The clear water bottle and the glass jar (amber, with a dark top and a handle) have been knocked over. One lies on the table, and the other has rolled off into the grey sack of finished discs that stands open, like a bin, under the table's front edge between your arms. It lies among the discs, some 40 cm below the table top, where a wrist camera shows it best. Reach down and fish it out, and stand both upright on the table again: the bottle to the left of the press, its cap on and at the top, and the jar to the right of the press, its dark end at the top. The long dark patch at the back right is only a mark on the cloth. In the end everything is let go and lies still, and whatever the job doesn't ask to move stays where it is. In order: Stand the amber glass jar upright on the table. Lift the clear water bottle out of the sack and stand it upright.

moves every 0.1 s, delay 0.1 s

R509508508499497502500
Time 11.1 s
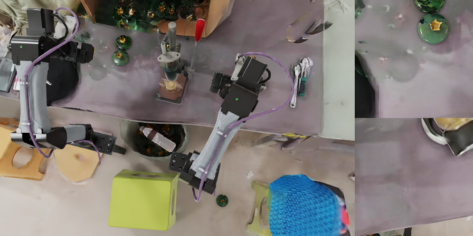C579 R548708321512589545596501473093 L415710355513589544596499473093

R519516517497494504500
R525521523497492505500
R528522527499490506500
R526517528502488505500
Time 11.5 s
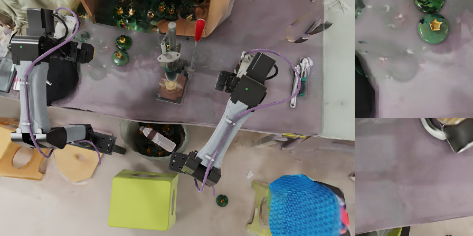C579 R554715324506592538597504475093 L415710355513589544596499473093

R524512527504488505500
R525513527505487504500
R526515526505487505500
R525516524505488505500
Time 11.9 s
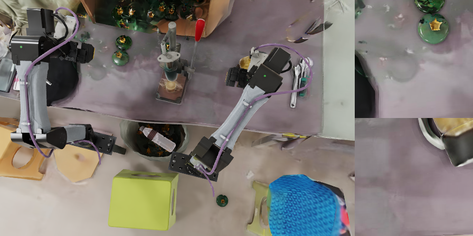C579 R562724331497593536598509484093 L415710355513589544596499473093

R526518523505488505500
R525520522506487506500
R524520521506488506500
R524522520506488506500
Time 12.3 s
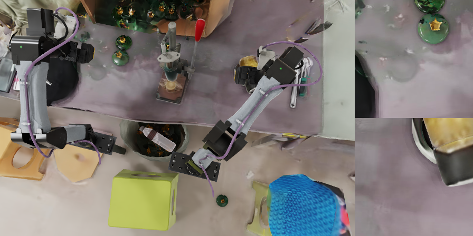C579 R571733336488593535599515493093 L415710355513589544596499473093

R523524519506488506500
R522523518506488506500
R522526516507489506500
R521526514507489506500
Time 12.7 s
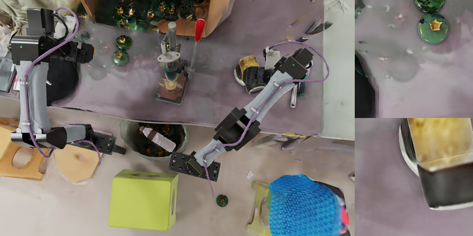C579 R579743341480592534598520502093 L415710355513589544596499473093

R519525513507490506500
R513516511506492505500
R509513510506493505500
R507509508506494504500
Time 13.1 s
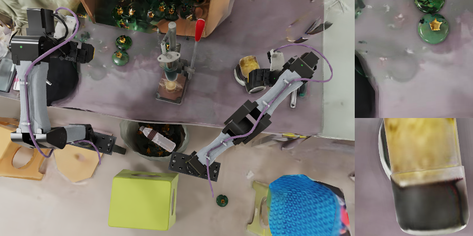C579 R586753344474590535597524510093 L415710355513589544596499473093

R507510507506495505500
R506511505504496505500
R506509505504496505500
R504507505504497505500
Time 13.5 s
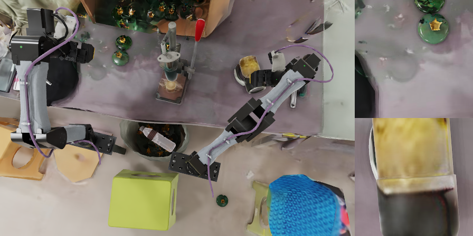C579 R589757345472589536596524515093 L415710355513589544596499473093

R503505504504497505500
R502505503503498505500
R502506503503498505500
R501505503503498505500
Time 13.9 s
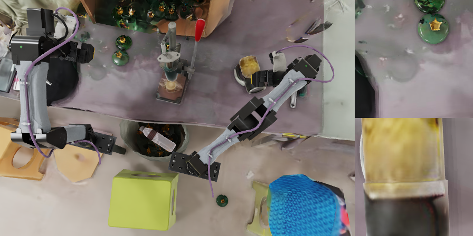C579 R591759346471588536595524518093 L415710355513589544596499473093

R500503502503499505500
R499500502503499505500
R498498502503499505500
R498498502503500505500
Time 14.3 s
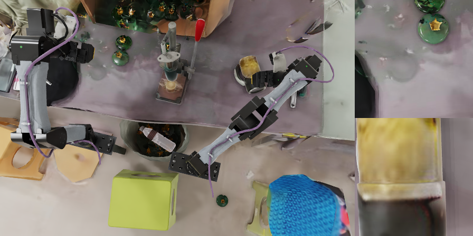C579 R591761346470588536595525519093 L415710355513589544596499473093

R498499501502500505500
R498500500502500505500
R498500500502500505500
R498500500502500505500
R497500500502500505500
R497500500502500505500
R497500500501500504500
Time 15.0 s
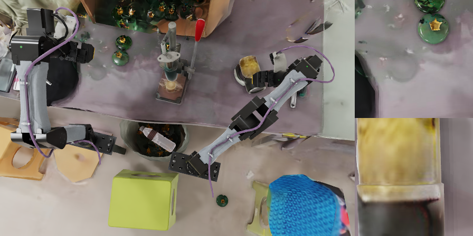C579 R591761347469587537595525520093 L415710355513589544596499473093

R497500500501500504500
R497500500501500504500
R491513506500499508500
R486525511499499511500
R483532514498499513500
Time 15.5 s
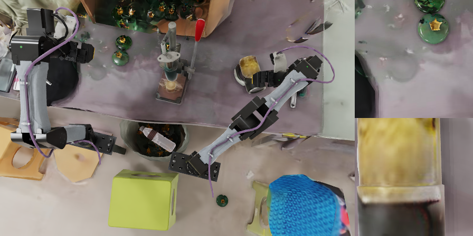C579 R591762347468587538594527520093 L415710355513589544596499473093

R485525511499499511500
R484517513500499507500
R486511514502500505500
R486512513502501504500
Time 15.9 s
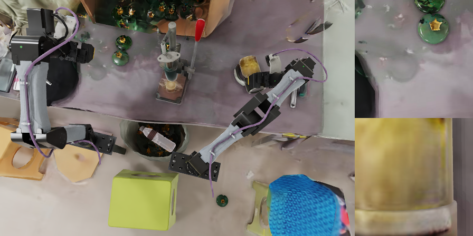C579 R589771349461585535592534520093 L415710355513589544596499473093

R485515510500501505500
R486514507499501506500
R489511507499501504500
R489513506499502504500
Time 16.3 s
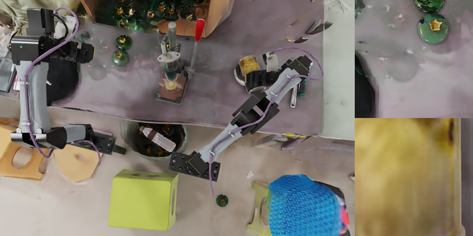C579 R586773352461584536592534521093 L415710355513589544596499473093

R488515505499502504500
R488516504499501504500
R489514505499501503500
R491510505
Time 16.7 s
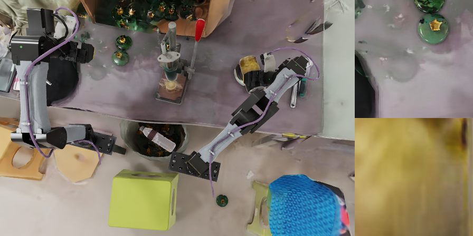C579 R584776352459584536591535521093 L415710355513589544596499473093

R492509504
R494507503
R494506501
R494506501
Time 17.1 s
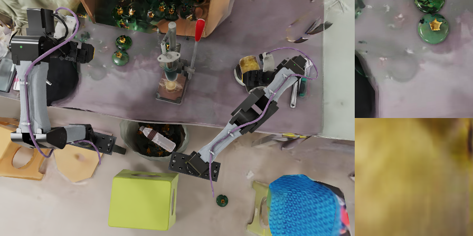C579 R584777353459584536591535521093 L415710355513589544596499473093

R494506501499501503500
R494506501
R494506501499501503500
R494506501
R494506501499501503500
R495506501
R495505501
R496504500
R497503499
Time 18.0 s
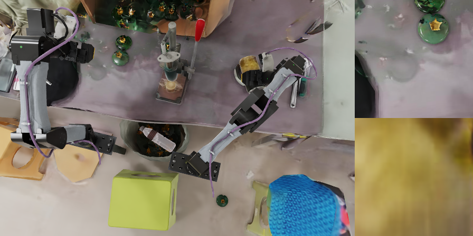C579 R583777354459584536591536520093 L415710355513589544596499473093

R497503499
R497503499
R497503499
R497503499
R497502499
R498502499
R498502499
R499502500
R499502500
R499502500
R499502500
R499502500
R499502500
R499502500
R499502499
R499502499
hold
R499501499499500500460
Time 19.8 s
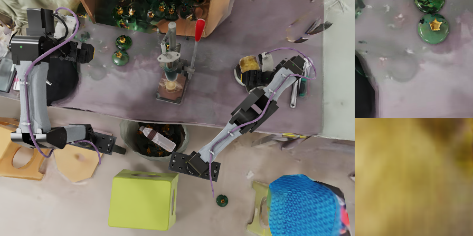C579 R583778354458583537591537520093 L415710355513589544596499473093

R499501499499500500460
R501502499499500499460
R501502499499500499460
R501502499499500499460
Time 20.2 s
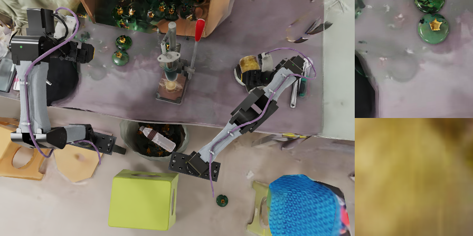C579 R582777354457583537590538520086 L415710355513589544596499473093

R501502499
R501502499
R501502499
R501502499
R501502499
R501502499
R501502499
R501502499
R501502499
R501502499
R501502499
R501502499
R501502499
R500487501501500500490
R499473503503500500490
R498459505505500500490
R497445506507499499490
R496426503506497493490
R495430502506497494490
R493417497505495489490
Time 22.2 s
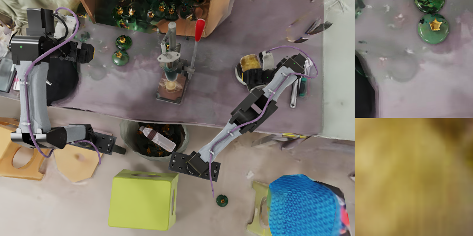C579 R583775354459584536591536520086 L415710355513589544596499473093

R493422496506496491490
R495425497508496492490
R496420494508493486490
R496429495507494487490
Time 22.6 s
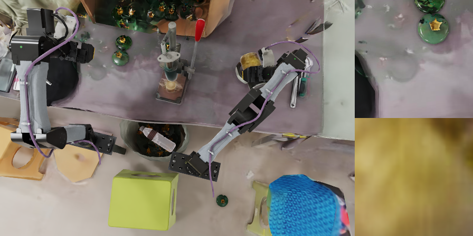C579 R582769354462587532592533522086 L415710355513589544596499473093

R495422490505491482490
R495427493506493485490
R496426490505490481490
R498426488503489478490
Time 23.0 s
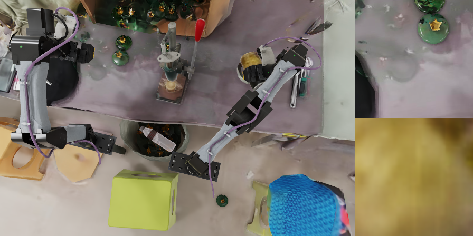C579 R582763352469591527593524526086 L415710355513589544596499473093

R501429485501487474490
R503431484499485472490
R505435483498485471490
R508439483497485470490
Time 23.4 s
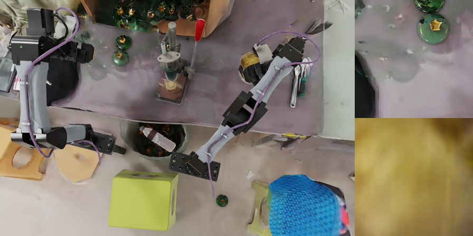C579 R582757350483597518593510536086 L415710355513589544596499473093

R510442483496485470490
R512443482495485469490
R514446482494485470490
R515448481493486469490
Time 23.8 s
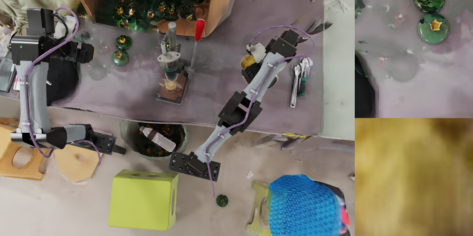C579 R584753348501600508587495550086 L415710355513589544596499473093

R517450481492486469490
R519450483492486468490
R522448486492486468490
R525446488493486467490
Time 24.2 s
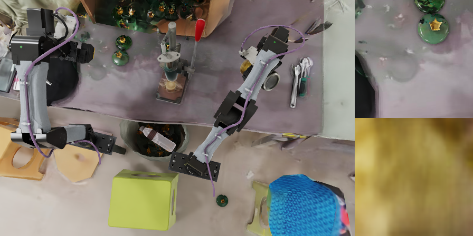C579 R584753344518598496577489563086 L415710355513589544596499473093

R526445489492487466490
R526444489492487465490
R526443490491487465490
R527442491490488464490
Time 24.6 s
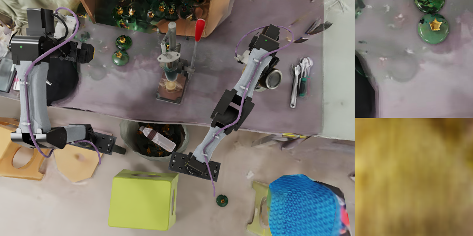C579 R587753343536592487564485576086 L415710355513589544596499473093

R527441493490488464490
R528441494490489463490
R527444494489490463490
R526445496488490463490
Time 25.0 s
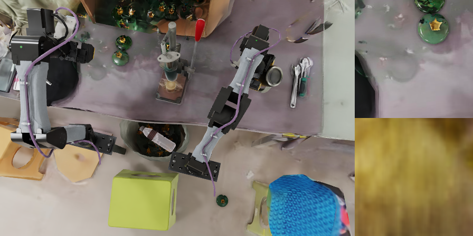C579 R589754343554582481549487586086 L415710355513589544596499473093

R525449498487491462490
R524453500487491462490
R523465501486492462490
R521475503485493462490
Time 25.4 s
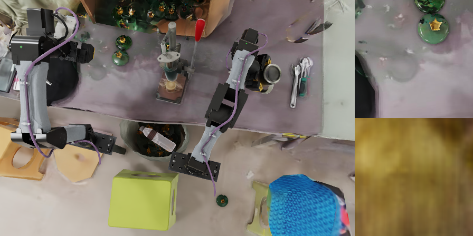C579 R591758344571567479535494594086 L415710355513589544596499473093

R520480503489495466490
R519482504492498470490
R518475503496500475490
R516477502499502480490
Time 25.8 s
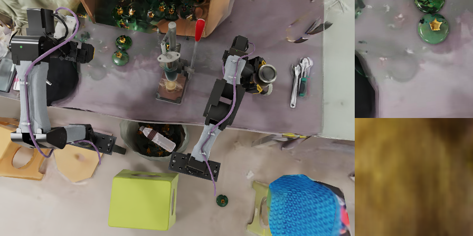C579 R592764345583552479525500597086 L415710355513589544596499473093

R513483499499502485490
R512485498499502488490
R509489496499502491490
R508492496498502494490
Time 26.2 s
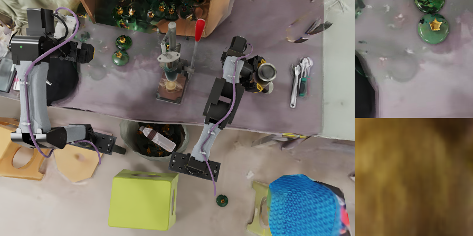C579 R593764346586548480523499597086 L415710355513589544596499473093

R507495495498502495490
R506498495498502497490
R505501495497501498490
R504503494497501499490
R504505494497501500490
R504505494497501500490
R504505494497501500490
R504505494497501500490
R504505494497501500490
R503505495497501500490
R503505495497501500490
R503504495
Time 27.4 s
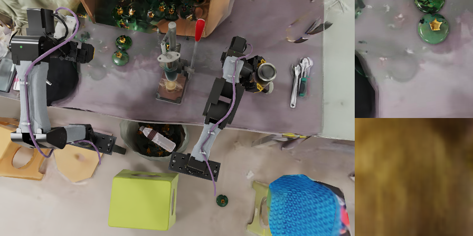C579 R593765346586547480523499597086 L415710355513589544596499473093

R503504495
R503504494
R503504494
R503504494
R503505494
R503505494
R503504495498501500514
R503504495498501500508
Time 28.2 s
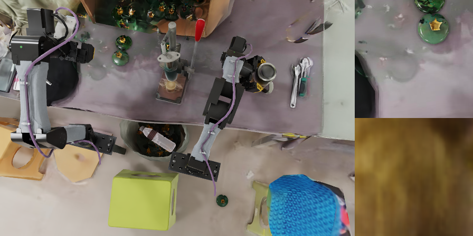C579 R593765346586547480523499597086 L415710355513589544596499473093

R503504494498501501508
R503498496
R503489498
R504487498
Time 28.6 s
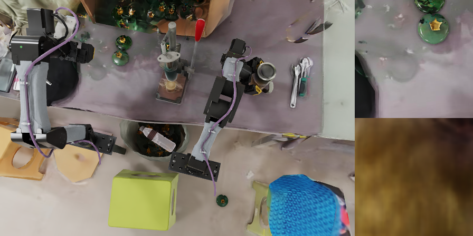C579 R593769345585549479523502597093 L415710355513589544596499473093

R504486498500501497500
R504486498500501497500
R504486498500501497500
R504486498500501497500
R504486498500501497500
R504486498500501497500
R504486498500501497500
R503487498500501497500
R503487499500501497500
R503487499
R503487499
R503487499
R503487499
R503487499
R502489500
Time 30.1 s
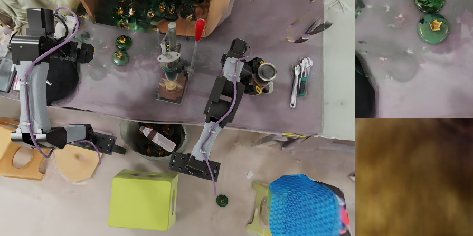C579 R593769345585548479523502597093 L415710355513589544596499473093

R501490500
R500490501
R500490501
R500490501
R500490501
R500490501
R500490501
R500490501
R500491501
R500492501
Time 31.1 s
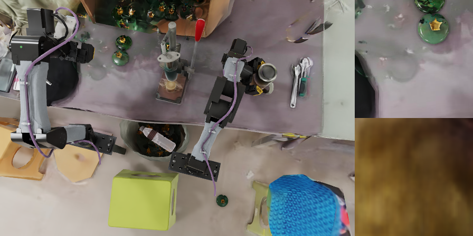C579 R594768345585548478524502597093 L415710355513589544596499473093

R500493501
R499493501
R500493501
R500493501
R499493501
R500493501
R500493501
R500493501
R499493501
R500493501
R500494501
R499495502
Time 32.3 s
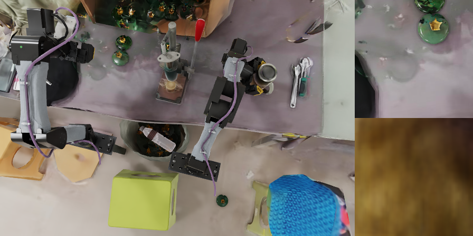C579 R594768344585547478524502597093 L415710355513589544596499473093

R485492505
R471489508501500499500
R470490508
R461490511
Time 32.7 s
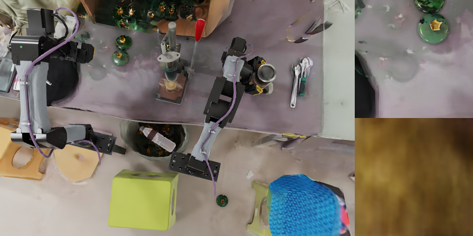C579 R592765345586546477525502597093 L415710355513589544596499473093

R457491510500499500500
R456491510
R459484494501504505500
R464479476501509510500
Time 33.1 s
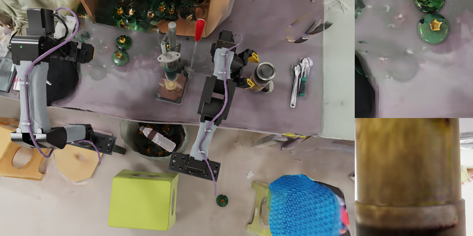C579 R581757350587544480523498597093 L415710355513589544596499473093

R470482460501512513500
R473482454503513516500
R474484453505513516500
R472495450504512517500
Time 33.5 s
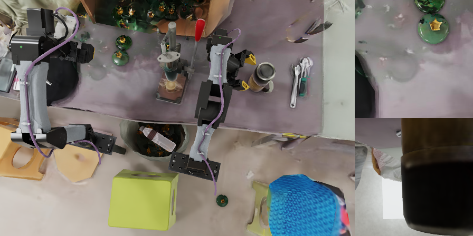C579 R575747342583550475531496595093 L415710355513589544596499473093

R471507448502511518500
R470513448502511519500
R474515461502509516500
R472516463503508516500
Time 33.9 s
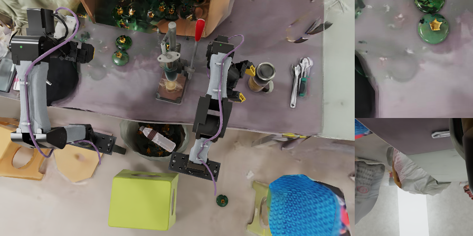C579 R570742328575560471540495592093 L415710355513589544596499473093

R468519463503508516500
R465522457503508517500
R469519467503507515500
R465522469504506514500
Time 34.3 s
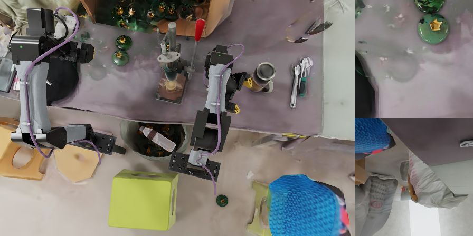C579 R564742316567567470545494589093 L415710355513589544596499473093

R462525470504505514500
R457529465504505515500
R462525475504504514500
R460527480505504514495
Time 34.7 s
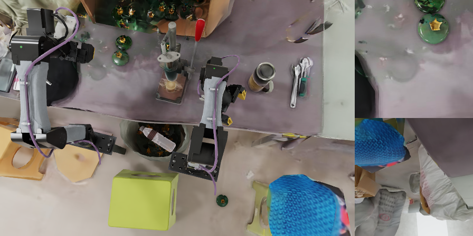C579 R557744306562573471548494587093 L415710355513589544596499473093

R456531482505504514495
R451535478504504514500
R459530485505504512500
R458531489505504512476
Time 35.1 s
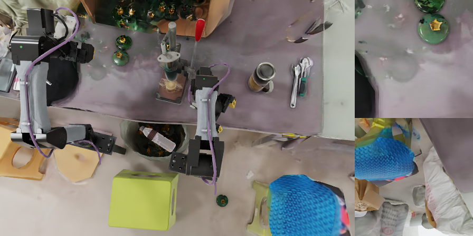C579 R548749299557578474548495587089 L415710355513589544596499473093

R455533491505504512476
R448537490505503513487
R456532491505504512500
R456532492505505512490
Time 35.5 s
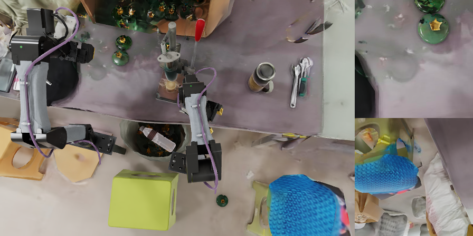C579 R538754296553582478546494588065 L415710355513589544596499473093

R453533493505505511490
R447536492504504512494
R455532492503504511500
R456533490502505511500
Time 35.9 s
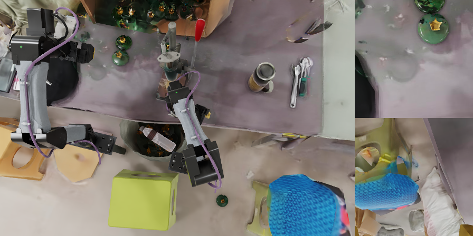C579 R527760295550585485544490589055 L415710355513589544596499473093

R454536489501505510500
R449539487501504510500
R457535488499505509500
R458536486499506509500
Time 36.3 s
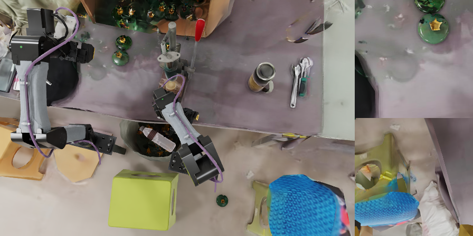C579 R516765295547588490542488590055 L415710355513589544596499473093

R457538485500505509500
R453541482499503508500
R461536482498504508500
R463538481498505508500
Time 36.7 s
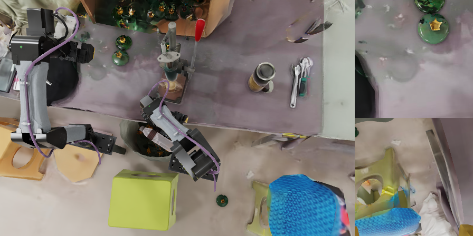C579 R505772293544590495540485590055 L415710355513589544596499473093

R464541479499505508500
R462547476499504507500
R468541478498504506500
R471543480498505507500
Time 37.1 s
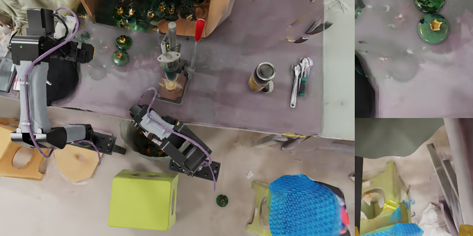C579 R496780291541591499539483590055 L415710355513589544596499473093

R472546481498505507500
R471553479498504506500
R476546480497503506500
R478547484498504506500
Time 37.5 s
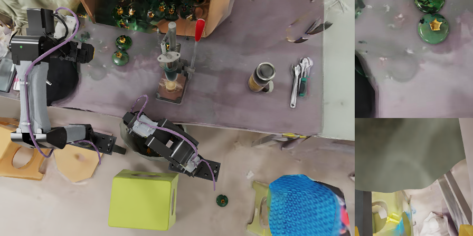C579 R489791289540592502539481590055 L415710355513589544596499473093

R480549487499504507500
R480556487499504506500
R483547487499503506500
R485547490499503506500
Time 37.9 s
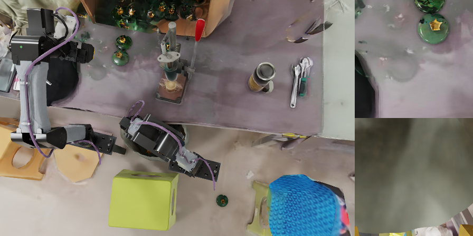C579 R484802289538592505540479589055 L415710355513589544596499473093

R485549494500503507500
R486556496500503506500
R487546496500503506500
R484545499501503507500
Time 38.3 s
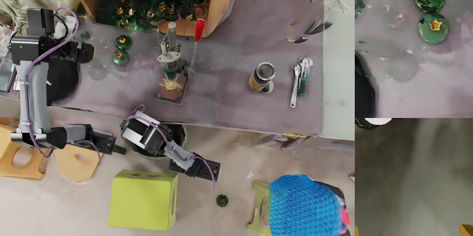C579 R482814289537593506541478588055 L415710355513589544596499473093

R483547501502503508500
R486554502502503507500
R492546498501502506500
R492546498501502507500
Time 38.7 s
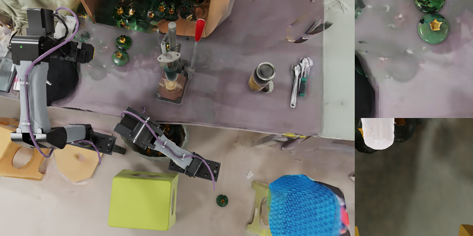C579 R479826292534594509543476587055 L415710355513589544596499473093

R492548499501503507500
R493555500501504508500
R496546497500504506500
R498546496499504507538
